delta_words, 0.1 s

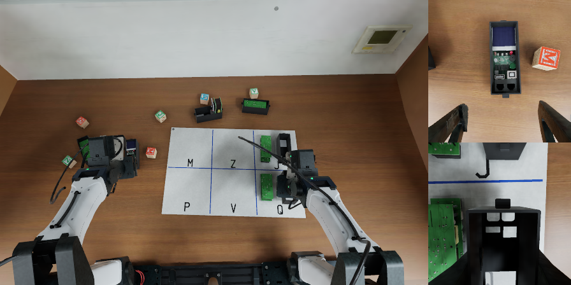R 246 843 268, 2 95 32, 100 -1 -6, 40. L -286 810 331, -6 86 50, 99 0 13, 63. Camera 899, 0 89 45, 100 0 0

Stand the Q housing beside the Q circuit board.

R left 3 up 1 away 7 tipaway 3 ccw 1 close 14 L right 1 down 8 away 3 tipaway 0 close 1
